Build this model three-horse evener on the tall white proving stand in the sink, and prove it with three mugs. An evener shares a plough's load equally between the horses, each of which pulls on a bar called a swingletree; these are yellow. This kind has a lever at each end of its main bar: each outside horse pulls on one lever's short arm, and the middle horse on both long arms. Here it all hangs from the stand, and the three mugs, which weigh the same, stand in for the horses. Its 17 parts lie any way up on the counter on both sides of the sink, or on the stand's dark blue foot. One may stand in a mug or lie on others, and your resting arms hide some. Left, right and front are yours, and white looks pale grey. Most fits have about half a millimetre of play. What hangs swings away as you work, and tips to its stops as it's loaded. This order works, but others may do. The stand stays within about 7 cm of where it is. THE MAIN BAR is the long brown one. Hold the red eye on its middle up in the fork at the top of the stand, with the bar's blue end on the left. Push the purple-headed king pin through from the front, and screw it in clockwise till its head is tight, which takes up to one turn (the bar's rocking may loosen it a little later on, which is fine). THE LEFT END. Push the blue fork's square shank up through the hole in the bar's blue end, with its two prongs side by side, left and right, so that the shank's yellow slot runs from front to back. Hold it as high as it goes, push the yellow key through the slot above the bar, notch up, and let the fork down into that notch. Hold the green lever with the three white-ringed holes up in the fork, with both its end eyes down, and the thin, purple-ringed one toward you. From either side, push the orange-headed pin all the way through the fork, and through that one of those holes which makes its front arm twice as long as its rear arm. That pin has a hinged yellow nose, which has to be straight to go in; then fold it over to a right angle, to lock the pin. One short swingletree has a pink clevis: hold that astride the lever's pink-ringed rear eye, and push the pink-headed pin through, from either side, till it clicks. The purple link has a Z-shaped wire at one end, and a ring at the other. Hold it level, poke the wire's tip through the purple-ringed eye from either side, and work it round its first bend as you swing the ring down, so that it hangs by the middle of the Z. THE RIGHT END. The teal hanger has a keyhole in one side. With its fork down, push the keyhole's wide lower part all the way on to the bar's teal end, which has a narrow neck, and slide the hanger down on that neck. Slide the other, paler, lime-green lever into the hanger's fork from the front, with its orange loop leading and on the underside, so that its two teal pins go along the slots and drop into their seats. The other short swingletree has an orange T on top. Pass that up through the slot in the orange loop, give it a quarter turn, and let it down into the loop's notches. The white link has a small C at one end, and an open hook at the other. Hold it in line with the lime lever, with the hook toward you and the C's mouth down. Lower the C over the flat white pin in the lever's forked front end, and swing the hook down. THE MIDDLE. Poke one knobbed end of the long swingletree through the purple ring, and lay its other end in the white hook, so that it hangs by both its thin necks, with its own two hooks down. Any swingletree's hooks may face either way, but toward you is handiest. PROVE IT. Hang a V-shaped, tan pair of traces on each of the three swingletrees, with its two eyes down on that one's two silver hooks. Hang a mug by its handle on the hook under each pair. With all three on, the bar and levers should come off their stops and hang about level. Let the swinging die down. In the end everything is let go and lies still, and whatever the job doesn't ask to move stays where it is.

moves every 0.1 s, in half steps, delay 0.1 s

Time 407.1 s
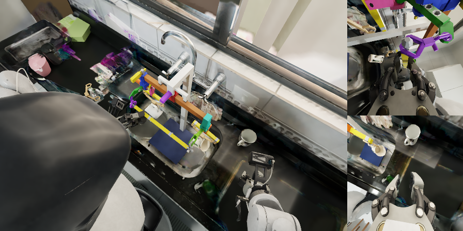C564 R568682281510578562598504479027e544635164 L470681340591474532479404482015e355643345

hold
hold
hold
hold
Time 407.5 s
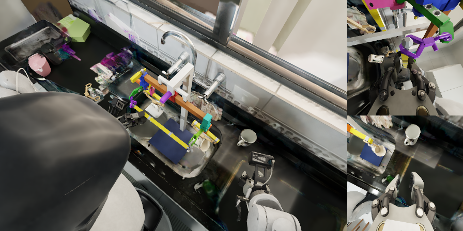C564 R568682281510578562598504479027e544635164 L470681340591474532479404482015e355643345

hold
hold
hold
hold
hold
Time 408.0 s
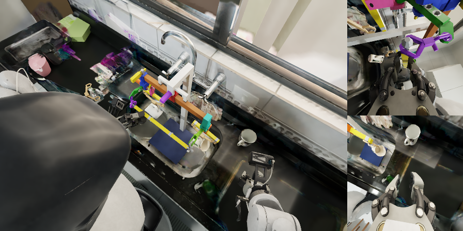C564 R568682281510578562598504479027e544635164 L470681340591474532479404482015e355643345

hold
hold
hold
hold
hold
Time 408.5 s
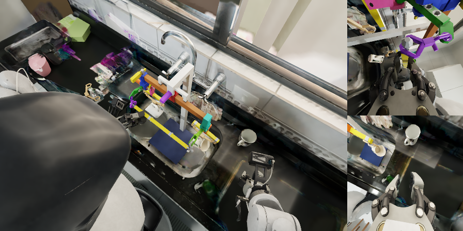C564 R568682281510578562598504479027e544635164 L470681340591474532479404482015e355643345

hold
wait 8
L500500500500500500514
hold
L500500500500500500496
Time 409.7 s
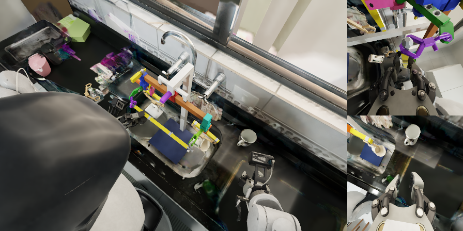C564 R568682281510578562598504479027e544635164 L470681340591474532479404482021e355643345

L500500500500500500488
L500500500500500500492
hold
hold
